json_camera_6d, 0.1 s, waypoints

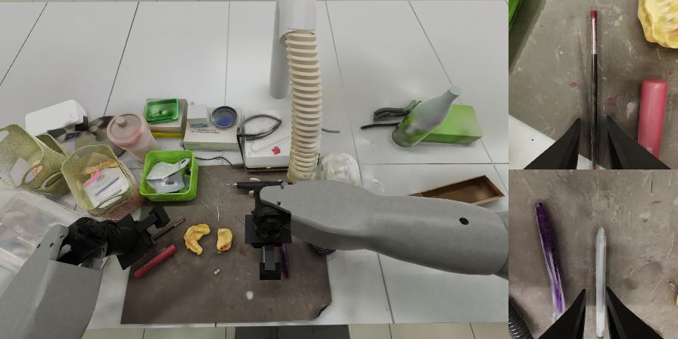R 32 181 583, 1 56 83, -100 1 1, 21. L -273 186 594, 15 30 94, 58 75 -33, 26. Camera 633, 0 -41 -91
{"right": {"position": [0.032, 0.181, 0.583], "rotation": [0.008, 0.826, -0.564, -1.000, 0.014, 0.008], "gripper": 0.021}, "left": {"position": [-0.273, 0.186, 0.594], "rotation": [0.802, -0.595, 0.057, 0.578, 0.747, -0.330], "gripper": 0.026}}

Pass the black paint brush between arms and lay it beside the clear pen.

{"right": {"position": [0.045, 0.162, 0.528], "rotation": [-0.102, 0.903, -0.416, -0.981, -0.161, -0.109], "gripper": 0.030}, "left": {"position": [-0.275, 0.186, 0.599], "rotation": [0.796, -0.602, 0.065, 0.588, 0.743, -0.321], "gripper": 0.000}}
